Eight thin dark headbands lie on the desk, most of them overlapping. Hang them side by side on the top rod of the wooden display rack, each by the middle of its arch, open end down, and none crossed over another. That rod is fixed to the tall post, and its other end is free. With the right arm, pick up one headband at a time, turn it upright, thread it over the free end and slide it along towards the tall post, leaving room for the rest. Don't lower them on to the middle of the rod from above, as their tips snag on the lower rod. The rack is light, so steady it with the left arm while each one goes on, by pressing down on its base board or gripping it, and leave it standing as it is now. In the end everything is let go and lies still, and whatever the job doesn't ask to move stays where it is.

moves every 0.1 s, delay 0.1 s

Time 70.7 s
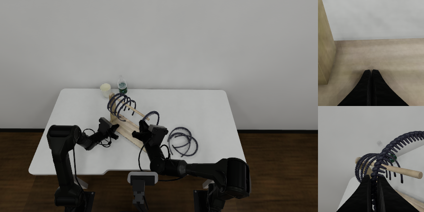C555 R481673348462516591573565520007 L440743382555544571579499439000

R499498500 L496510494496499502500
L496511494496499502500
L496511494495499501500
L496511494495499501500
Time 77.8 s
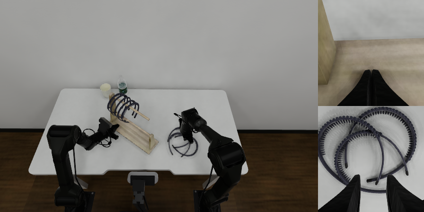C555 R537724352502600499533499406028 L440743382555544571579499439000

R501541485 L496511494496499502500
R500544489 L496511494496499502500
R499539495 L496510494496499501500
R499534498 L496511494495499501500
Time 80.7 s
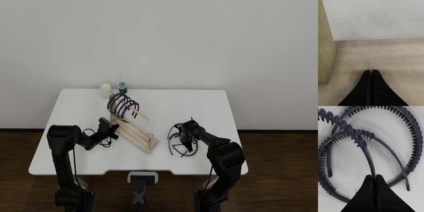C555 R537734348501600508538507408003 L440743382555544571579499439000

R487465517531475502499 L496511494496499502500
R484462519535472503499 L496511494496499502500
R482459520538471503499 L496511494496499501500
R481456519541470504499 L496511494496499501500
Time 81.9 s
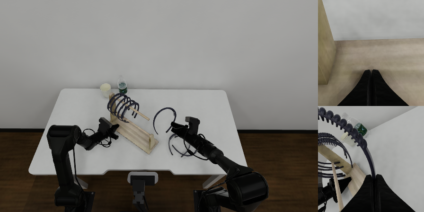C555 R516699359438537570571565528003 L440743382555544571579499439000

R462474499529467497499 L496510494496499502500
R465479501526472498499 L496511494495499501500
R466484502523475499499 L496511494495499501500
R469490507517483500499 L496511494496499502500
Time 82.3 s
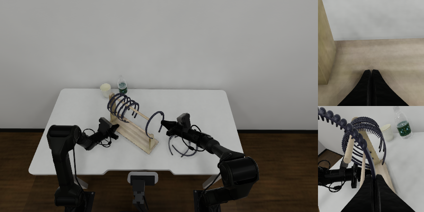C555 R504694357416522550554549568003 L440743382555544571579499439000

R471493511513489501499 L496511494496499502500
R481494509508494501499 L496511494496499502500
R490492507506498502499 L496511494495499501500
R497490506504500502499 L496511494496499501500
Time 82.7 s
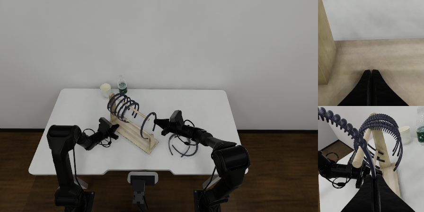C555 R496695358410519540544541580003 L440743382555544571579499439000

R499490505504500502499 L496511494496499502500
R499490505503500502499 L496511494496499502500
R499491505503500502499 L496511494495499501500
R500493504502501502499 L496511494495499501500
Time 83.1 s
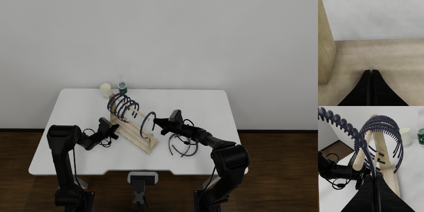C555 R495694359410517540544540581003 L440743382555544571579499439000

R500496502 L496511494496499502500
R500497502 L496511494496499502500
R500499501 L496510494496499502500
L496510494496499501500
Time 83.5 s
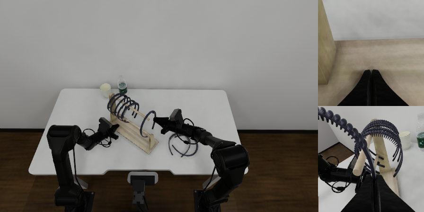C555 R495693360410516541544540581003 L440743382555544571579499439000

L496511494495499501500
R499507504498501501499 L496511494495499501500
R498515508497502502499 L496510494496499502500
R493522511495501503499 L496510494496499502500
R489524512495499504499 L496511494496499502500
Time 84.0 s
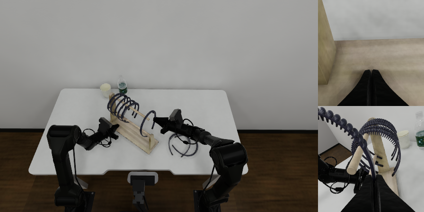C555 R495695361410515542544541580003 L440743382555544571579499439000

R485523512495496504499 L496511494495499501500
R483521512496495503499 L496510494495499501500
R480521516497493501499 L496510494496499502500
R478522520497491500499 L496511494496499502500
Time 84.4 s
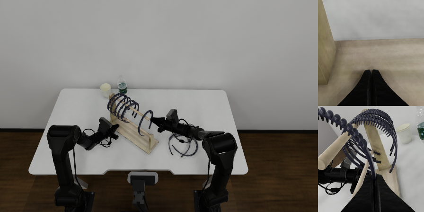C555 R490704366409514538540548578003 L440743382555544571579499439000

R475520525501491502499 L496511494496499502500
R472518528504492504499 L496510494496499501500
R470511524506497504499 L496510494496499501500
R469505521507501504499 L496510494495499501500
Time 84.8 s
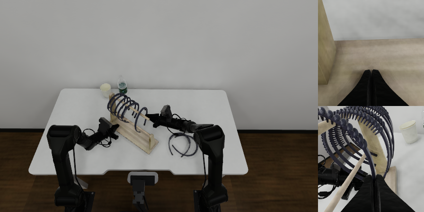C555 R482711376406511531533548582003 L440743382555544571579499439000

R476499518509507501499 L496511494495499501500
R484496519511512499499 L496510494496499502500
R494499518510512497499 L496510494496499502500
R500504515508511497499 L496511494496499502500
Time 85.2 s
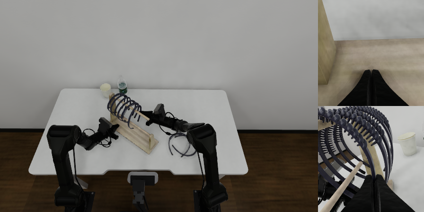C555 R474711382408505538537540584003 L440743382555544571579499439000

R502505510504506497499 L496510494496499501500
R502505505501503498499 L496510494496499501500
R501504501 L496510494495499501500
R501503500 L496510494495499501500
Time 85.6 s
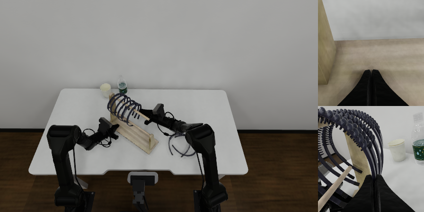C555 R474711385410504544543535583003 L440743382555544571579499439000

R501503501 L496510494496499502500
R501503500 L496511494496499502500
R501503500 L496511494496499502500
R500502500 L496511494495499501500
L496511494495499501500
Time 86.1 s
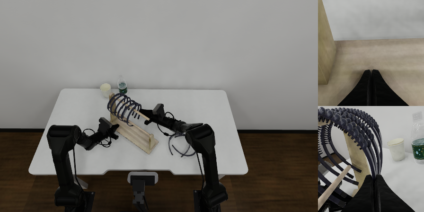C555 R474712385411505545544534583003 L440743382555544571579499439000

L496511494496499502500
L496510494496499502500
L496511494496499502500
R500500499500500500527 L496511494496499501500
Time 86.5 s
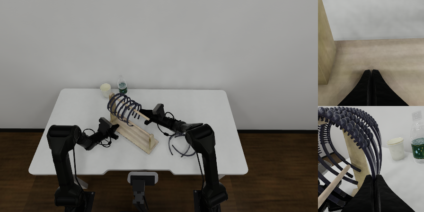C555 R474712385411505545544534583003 L440743382555544571579499439000

R500500499500500500527 L496511494496499501500
R500500499500500500517 L496511494495499502500
L496511494495499502500
R506501496 L496511494496499501500
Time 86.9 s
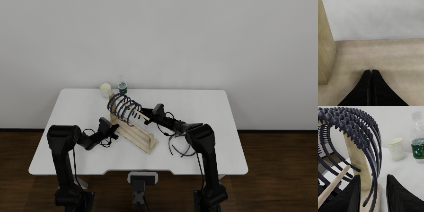C555 R474712385411505545544534583028 L440743382555544571579499439000

R512501493500500499500 L496511494496499502500
R521500492499502499500 L496511494496499502500
R528495493500504499500 L496511494495499501500
R532494504496510497500 L496511494496499501500
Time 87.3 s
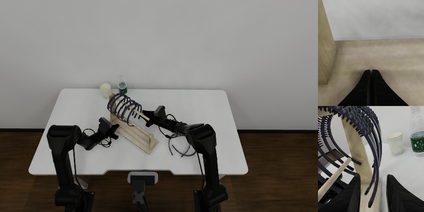C555 R477714382411509546545536582028 L440743382555544571579499439000

R532494514493515496500 L496511494496499502500
R532496524488521495500 L496511494496499502500
R534498529483526494500 L496511494495499501500
R537500526478529495500 L496511494495499501500
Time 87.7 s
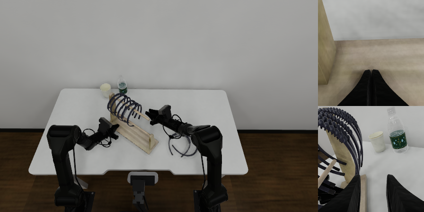C555 R487713387421518558560538570028 L440743382555544571579499439000

R540502521474531496500 L496511494496499502500
R541505503470531497500 L496511494496499502500
R543507489467531496500 L496511494496499502500
R549510467468525491500 L496511494495499501500
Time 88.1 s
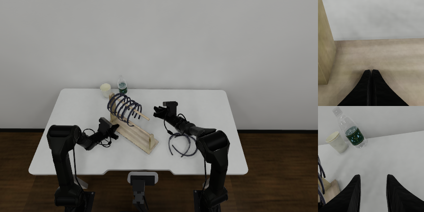C555 R500714392447542573582548532028 L440743382555544571579499439000

R553513451470519487500 L496511494496499501500
R558515442471513486500 L496511494496499502500
R560515440472511486500 L496511494496499502500
R557514439468509491500 L496511494496499501500
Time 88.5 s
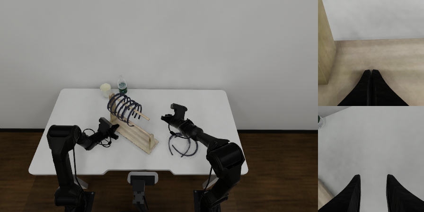C555 R517717377470571563592540498028 L440743382555544571579499439000

R557513439465511495500 L496511494496499501500
R552512443466507496500 L496511494496499502500
R547511447467505498500 L496511494495499502500
R539514457471502499500 L496511494496499501500
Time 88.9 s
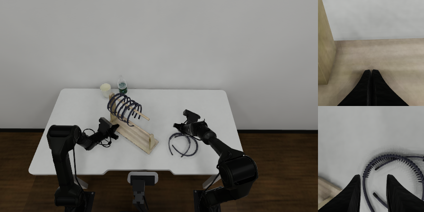C555 R535721357481592535593528475028 L440743382555544571579499439000

R532516465474501499500 L496511494495499501500
R518509482484501500500 L496510494496499502500
R509505493492500500500 L496511494496499502500
R504501500 L496511494496499502500
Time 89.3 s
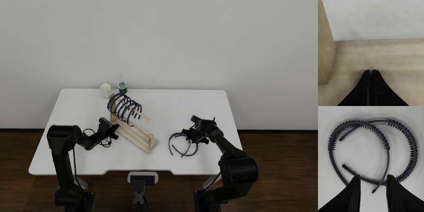C555 R545725345482598510593520468028 L440743382555544571579499439000

R503500502 L496511494496499501500
R503500502 L496511494495499501500
R502499502 L496511494496499502500
R502499502 L496511494496499502500
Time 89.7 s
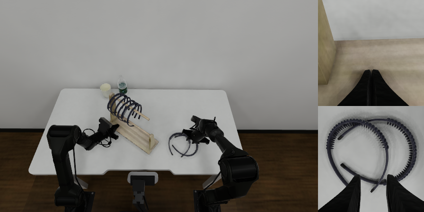C555 R545725345482598510593520468028 L440743382555544571579499439000

L496511494496499502500
L496511494495499501500
L496511494495499501500
L496511494496499502500
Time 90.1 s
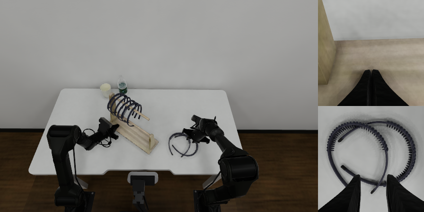C555 R545725346482598510592520467028 L440743382555544571579499439000

R505516500499499499500 L496511494496499502500
R510531499499497498500 L496511494496499502500
R509541499499496497500 L496511494495499501500
R506543499500496498500 L496511494495499501500
R502538501501497499500 L496511494496499502500
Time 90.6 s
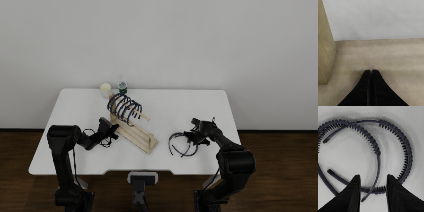C555 R548734345484598507594517470028 L440743382555544571579499439000

R500532501 L496511494496499502500
R499524501 L496511494496499502500
R499519500 L496511494495499501500
R499511499 L496511494495499501500
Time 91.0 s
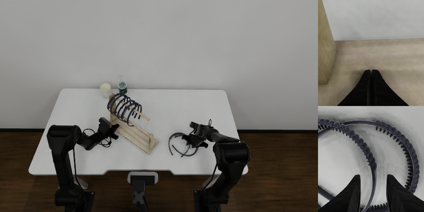C555 R548744346484599507594517472028 L440743382555544571579499439000

R499506498 L496511494496499502500
R499503498 L496511494496499502500
R499503497 L496511494496499502500
R499503497 L496511494496499501500
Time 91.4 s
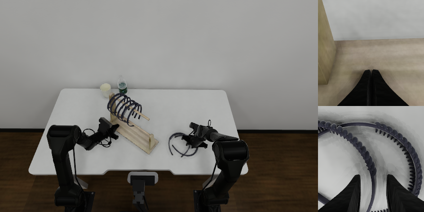C555 R548745346484598507594517472028 L440743382555544571579499439000

R500502498 L496511494495499501500
L496510494496499501500
L496511494496499502500
L496511494496499502500
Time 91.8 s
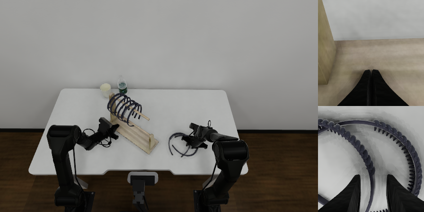C555 R548746345484598507594517472028 L440743382555544571579499439000

R500500499500500500473 L496510494495499501500
R500501500500500500473 L496510494496499501500
R500500500500500500488 L496511494496499502500
L496511494496499502500
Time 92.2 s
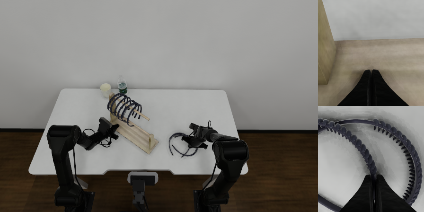C555 R548746345484599507594517472004 L440743382555544571579499439000

L496510494495499501500
L496511494495499501500
R500492500 L496511494496499502500
R500485500 L496511494496499502500
R499474500503500499498 L496510494496499502500
R498465502506499498498 L496510494495499501500
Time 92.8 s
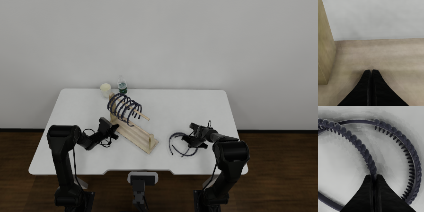C555 R548744345484598508594517471004 L440743382555544571579499439000

R493459505515496497498 L496511494495499501500
R489457506522495496498 L496511494496499502500
R485456505530493497498 L496510494496499502500
R482455507536492499498 L496510494496499502500
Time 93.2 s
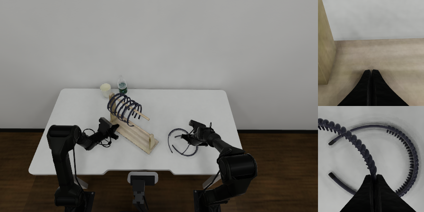C555 R545732346486596523596519478004 L440743382555544571579499439000

R479452509541490502498 L496510494495499501500
R477448511544489505498 L496510494495499501500
R472445512544485509498 L496510494496499502500
R468442512544482511498 L496511494496499502500
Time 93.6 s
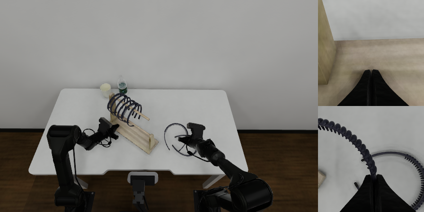C555 R539719349480577560597526499004 L440743382555544571579499439000

R459442513540475511498 L496510494496499502500
R451443512537469511498 L496510494495499501500
R446448510531463509498 L496511494495499501500
R444455509527460507498 L496511494496499502500
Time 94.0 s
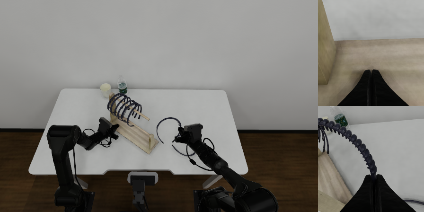C555 R527702354453542578588529537004 L440743382555544571579499439000

R448460509522462506498 L496510494496499502500
R452462507520464506498 L496510494496499502500
R457469508517469505498 L496511494495499501500
R459476509514473505498 L496510494495499501500
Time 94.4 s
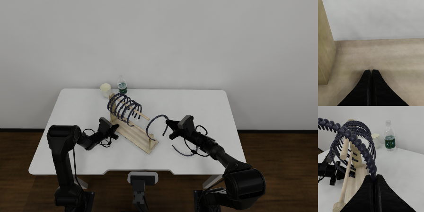C555 R510690357422521559562520576004 L440743382555544571579499439000

R465486511510482504498 L496510494496499502500
R470493512507489502498 L496510494496499502500
R480495507505494501498 L496511494496499502500
R489495504503497501498 L496510494495499501500
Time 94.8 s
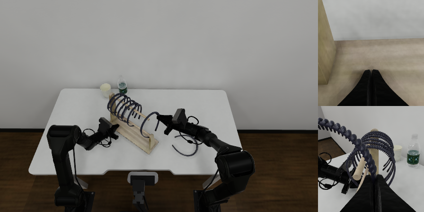C555 R499688361411513544546515588004 L440743382555544571579499439000

R496493502 L496510494495499501500
R497492502 L496511494496499502500
R497492502 L496510494496499502500
R497493501 L496510494496499502500
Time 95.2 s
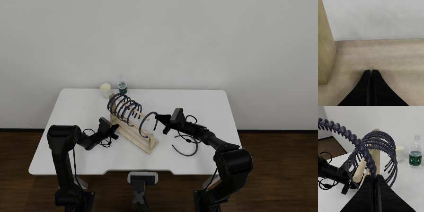C555 R498688361411513543545514588004 L440743382555544571579499439000

R498495501 L496511494495499501500
R499497500 L496511494495499501500
R500498500 L496510494496499502500
L496510494496499502500
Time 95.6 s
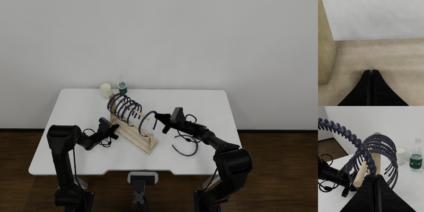C555 R497687362410512543544513589004 L440743382555544571579499439000

L496511494496499502500
R498506505499500501498 L496510494495499501500
R496513510498500502498 L496510494496499501500
R492520512497500502498 L496510494496499502500
R489524512496500502498 L496510494496499502500
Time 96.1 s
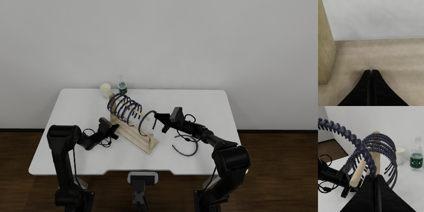C555 R496689364410511542544516588004 L440743382555544571579499439000

R487524512496499502498 L496510494496499501500
R486523512497498502498 L496510494496499501500
R483522516498496501498 L496510494495499501500
R481522520499494500498 L496510494495499501500
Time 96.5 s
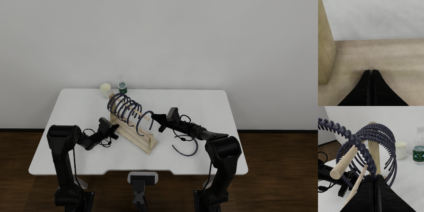C555 R492698368409511541542522588004 L440743382555544571579499439000

R481520522500493499498 L496511494496499502500
R480520521501492498498 L496510494496499502500
R483513517505496498498 L496510494496499502500
R486507515509500499498 L496511494495499501500
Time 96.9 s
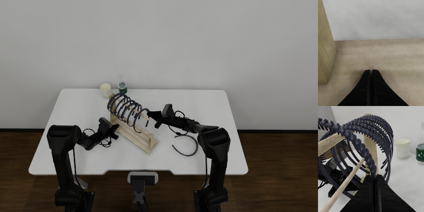C555 R486704375407511536538521590004 L440743382555544571579499439000

R492503511510504499498 L496510494496499501500
R497502510510506499498 L496510494496499502500
R500502506506505499498 L496511494496499502500
R501503503503503499498 L496511494495499501500
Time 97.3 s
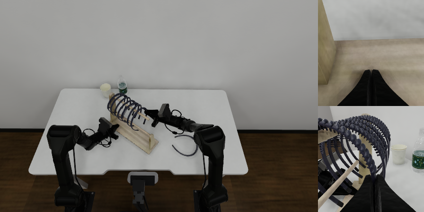C555 R483705380408507539540512591004 L440743382555544571579499439000

R501504500 L496511494495499501500
R501504498 L496511494496499502500
R501505498 L496511494496499502500
R501505498 L496511494496499502500
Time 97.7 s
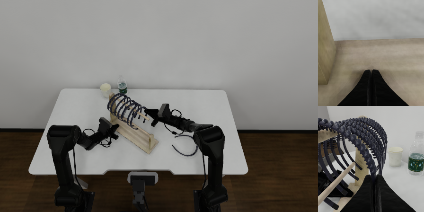C555 R483705381409507541541510591004 L440743382555544571579499439000

R501504498 L496510494496499501500
R501503499 L496511494495499501500
R501502499 L496511494495499501500
L496511494496499502500
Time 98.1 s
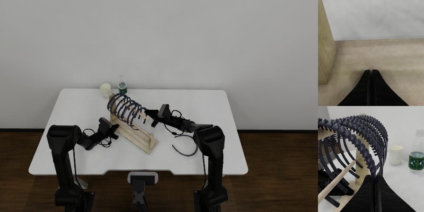C555 R483706380409507541541510591004 L440743382555544571579499439000

L496511494496499502500
L496511494496499502500
L496511494495499501500
L496511494496499501500
R500499500500500500526 L496511494496499502500
R499499500500500500526 L496511494496499502500
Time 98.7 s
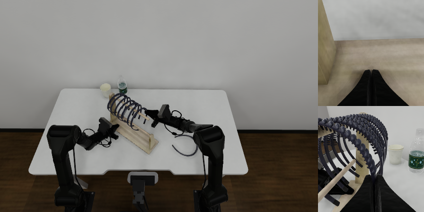C555 R483706380409508541541511590008 L440743382555544571579499439000

R500499500500500500517 L496511494495499501500
L496511494495499501500
R506499497 L496511494496499502500
R513500494 L496511494496499502500
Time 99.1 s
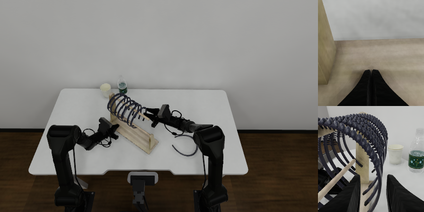C555 R483707380409508541541511590028 L440743382555544571579499439000

R521499490499500500500 L496511494496499502500
R528497487498501500500 L496511494496499501500
R533496486491505501500 L496511494496499501500
R535496486483510502500 L496511494495499502500
